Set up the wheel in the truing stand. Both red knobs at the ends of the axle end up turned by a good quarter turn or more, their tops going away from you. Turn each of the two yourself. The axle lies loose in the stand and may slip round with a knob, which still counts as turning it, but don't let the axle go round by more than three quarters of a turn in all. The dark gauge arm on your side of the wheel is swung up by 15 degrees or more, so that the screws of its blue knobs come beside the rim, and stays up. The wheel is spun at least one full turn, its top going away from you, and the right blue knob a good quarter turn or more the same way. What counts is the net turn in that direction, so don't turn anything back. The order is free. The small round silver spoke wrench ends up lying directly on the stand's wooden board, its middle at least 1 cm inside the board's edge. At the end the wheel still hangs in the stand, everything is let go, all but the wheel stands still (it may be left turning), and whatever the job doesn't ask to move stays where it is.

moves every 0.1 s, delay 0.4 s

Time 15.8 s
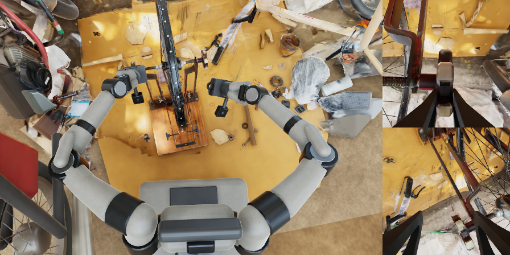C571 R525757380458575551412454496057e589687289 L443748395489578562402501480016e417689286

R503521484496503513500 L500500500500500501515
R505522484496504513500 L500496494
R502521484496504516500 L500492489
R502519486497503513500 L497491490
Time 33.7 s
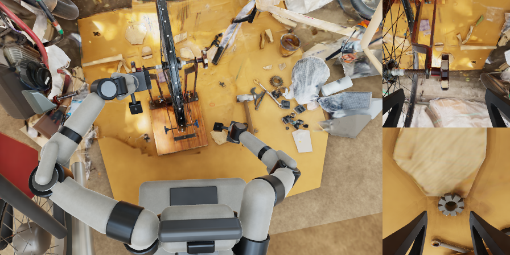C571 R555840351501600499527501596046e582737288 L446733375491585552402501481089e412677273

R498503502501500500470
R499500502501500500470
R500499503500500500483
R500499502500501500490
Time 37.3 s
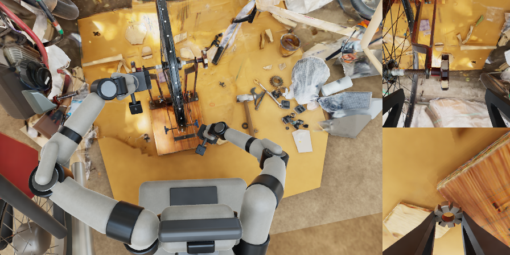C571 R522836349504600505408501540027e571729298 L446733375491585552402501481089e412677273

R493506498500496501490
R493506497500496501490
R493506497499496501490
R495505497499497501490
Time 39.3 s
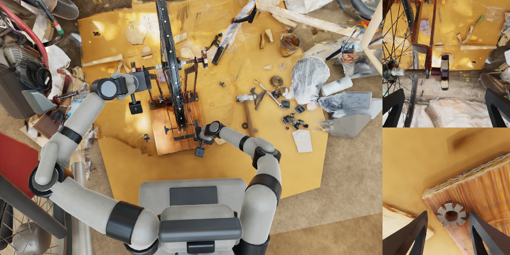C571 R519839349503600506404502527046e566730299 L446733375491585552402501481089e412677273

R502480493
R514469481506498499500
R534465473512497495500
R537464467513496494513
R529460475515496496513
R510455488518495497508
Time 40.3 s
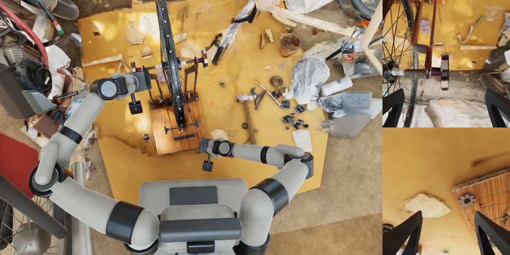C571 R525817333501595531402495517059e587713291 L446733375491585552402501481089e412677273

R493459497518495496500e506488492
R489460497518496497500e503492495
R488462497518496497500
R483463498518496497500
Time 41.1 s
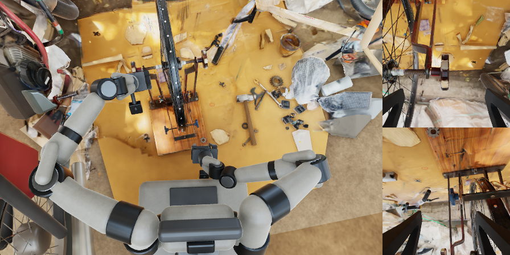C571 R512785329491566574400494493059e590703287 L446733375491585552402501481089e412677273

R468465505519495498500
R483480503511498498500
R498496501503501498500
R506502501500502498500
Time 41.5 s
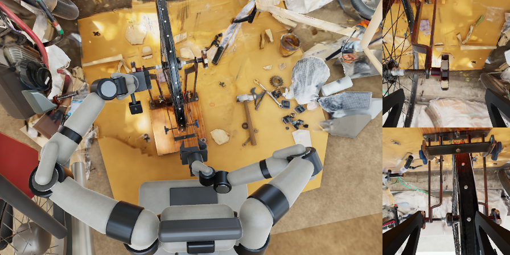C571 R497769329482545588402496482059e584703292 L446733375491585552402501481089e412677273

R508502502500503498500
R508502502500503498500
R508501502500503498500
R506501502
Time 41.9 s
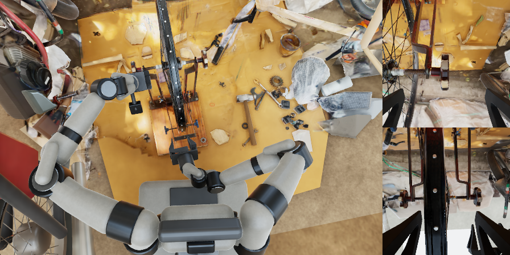C571 R490764329477536591403497477059e580704296 L446733375491585552402501481089e412677273

R503501501
hold
hold
hold
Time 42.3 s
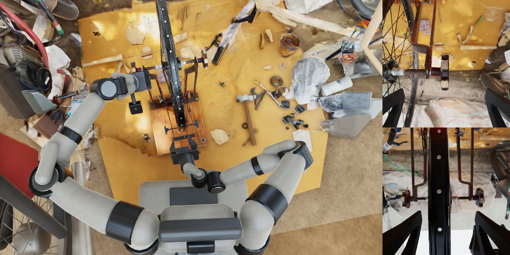C571 R491764329480536591402498479059e580704296 L446733375491585552402501481089e412677273

hold
R500505514
R499510528
R495508530
R492509525500497502486
R490511527500496502486e489501508
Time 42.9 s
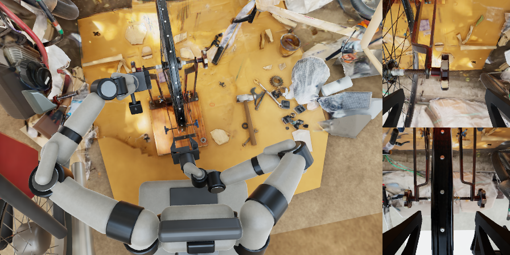C571 R493765331483537591402500481059e580704296 L446733375491585552402501481089e412677273

R492506520500497501492e489497507
R494499509501498501480
R492496500500497503480
R496498500500498502489
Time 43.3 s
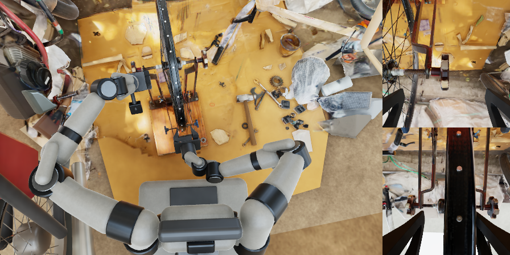C571 R493771344483537591402501482044e578705297 L446733375491585552402501481089e412677273

hold
hold
hold
R500475497492499500500
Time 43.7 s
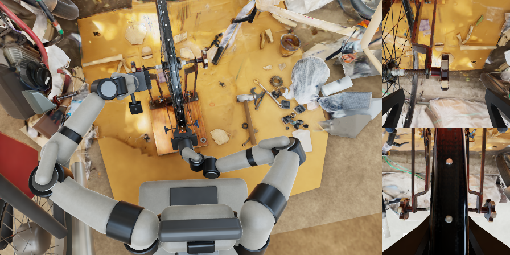C571 R490770345482536591402501480027e576705299 L446733375491585552402501481089e412677273

R501451492483500498500
R502435496481499496500
R501436501482499496500
R499436508483499497500
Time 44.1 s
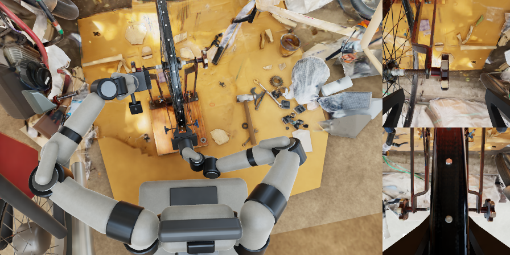C571 R491769345481542589402499480027e577699297 L446733375491585552402501481089e412677273

R498436513483499497500
R497438519483499497540
R496441525483500497540
R492448525481499496530
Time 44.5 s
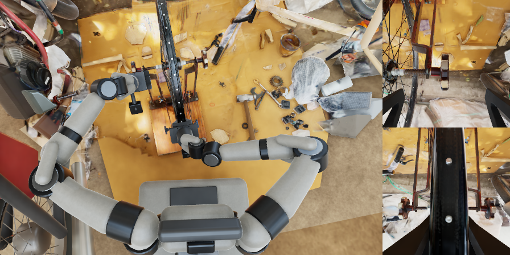C571 R491745343485568572402500480027e582680291 L446733375491585552402501481089e412677273

R488451526481498495511
R487454532481498495500
R487458535481498495500
R486455527489498496520
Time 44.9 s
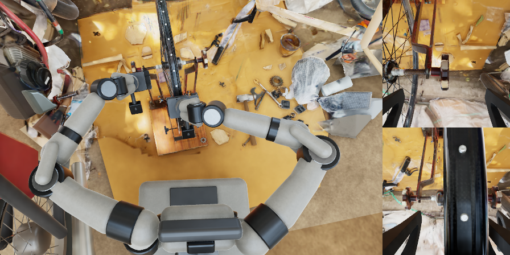C571 R492720354489585551402498481067e575669291 L446733375491585552402501481089e412677273

R485449519496497498520e432483505
R489446492500497498512e461472487
R494449470501497497500
R497469477502497497500
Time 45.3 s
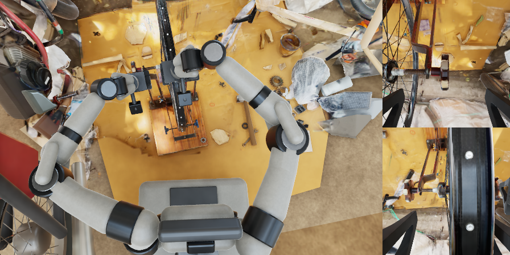C571 R490702369494595529401499483078e557664298 L446733375491585552402501481089e412677273

R505488496503500497500
R504504501
R500505500
R499503499
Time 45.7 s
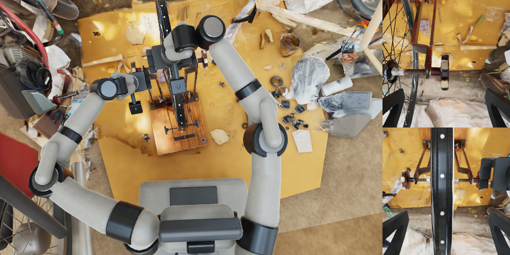C571 R485682362491595529402497479089e545657295 L446733375491585552402501481089e412677273

R499503499
R500502500
R500502500
hold
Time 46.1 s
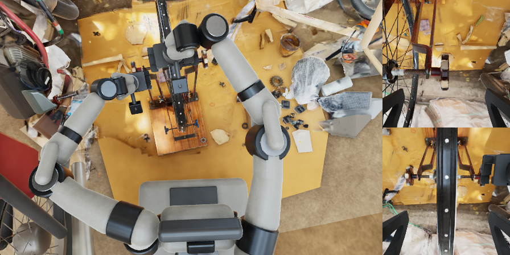C571 R487682363492595529402499480089e545655293 L446733375491585552402501481089e412677273

hold
hold
hold
hold
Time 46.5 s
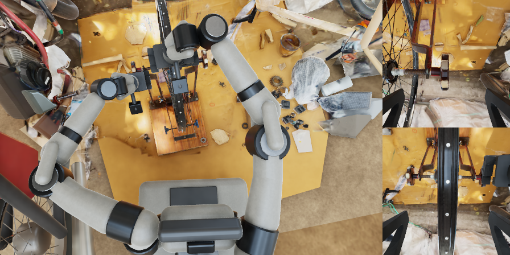C571 R487682363493595530402500480089e545655293 L446733375491585552402501481089e412677273

hold
hold
hold
hold
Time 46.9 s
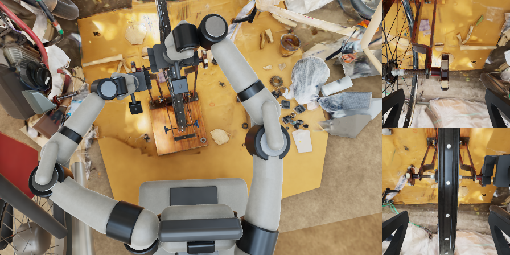C571 R487682363494595530402500480089e545655293 L446733375491585552402501481089e412677273

hold
hold
hold
hold
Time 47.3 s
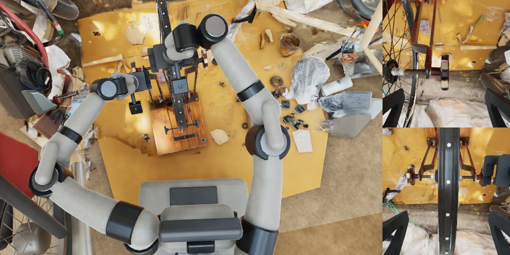C571 R487683363494595530402500480089e545655293 L446733375491585552402501481089e412677273

hold
hold
hold
hold
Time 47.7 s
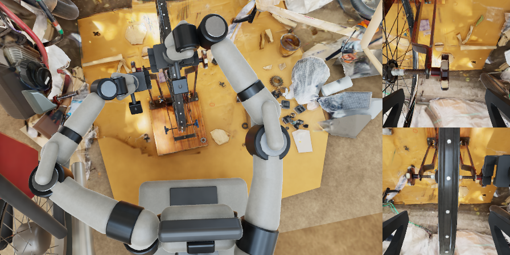C571 R487683363494595530402500480089e545655293 L446733375491585552402501481089e412677273

hold
hold
hold
hold
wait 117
done
